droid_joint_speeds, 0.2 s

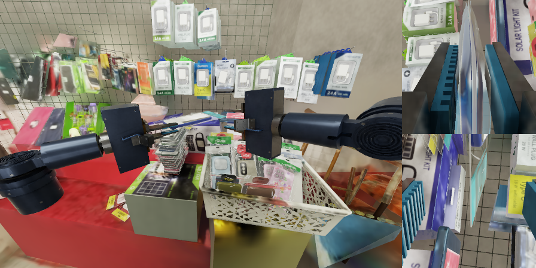R joints 65 81 116 100 -31 -19 -82, 562 -78 569, 82 55 -16, 12 10 99, 45. L joints -21 48 4 -121 -16 23 -1, 517 91 555, 57 -82 3, 2 -2 -100, 12. Torso joints 265. Base. Camera 138 3 690, 93 1 -38, 2 -100 0

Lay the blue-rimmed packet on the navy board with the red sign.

[0.00, 0.00, 0.00, 0.00, 0.00, 0.00, 0.00, 0.51, 0.21, 0.32, -0.32, -0.08, -0.24, 0.82, 0.31, 0.99, 0.000, 0.000, 0.000, 0.00]
